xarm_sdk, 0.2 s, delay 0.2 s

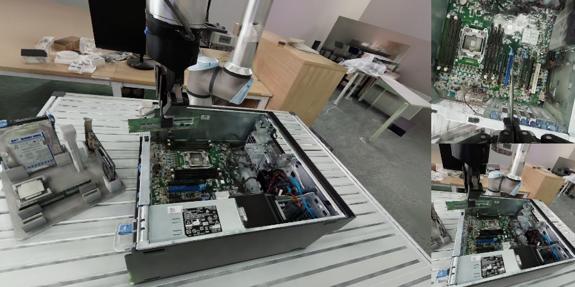R 460 -178 269, -1 0 -100, 99 17 -1, 2. Camera 762 -210 483, -70 33 -63, 24 94 23
arm.set_servo_cartesian([460.3, -177.6, 269.0, -179.6, 0.1, 99.8])
arm.set_gripper_position(17)

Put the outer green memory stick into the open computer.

arm.set_servo_cartesian([417.1, -69.7, 257.5, -179.6, 0.2, 88.7])
arm.set_gripper_position(0)
